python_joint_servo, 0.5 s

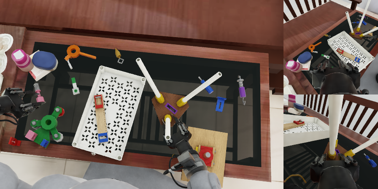R joints -70 71 -1 75 -17 12 -12, 392 14 27, 61 65 -45, 79 -52 32, 40. L joints -5 29 89 -124 -56 5 10, 228 401 240, 52 -24 -82, -43 -90 0, 34. Camera 120 -5 1193, 26 12 -96, 43 -90 0
right.servo_j([-1.219, 1.246, -0.025, 1.306, -0.304, 0.218, -0.209])
right.gripper.move(0.040)
left.servo_j([-0.086, 0.512, 1.556, -2.156, -0.981, 0.090, 0.174])
left.gripper.move(0.034)

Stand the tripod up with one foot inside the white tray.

right.servo_j([-1.213, 1.246, -0.029, 1.298, -0.303, 0.224, -0.213])
right.gripper.move(0.000)
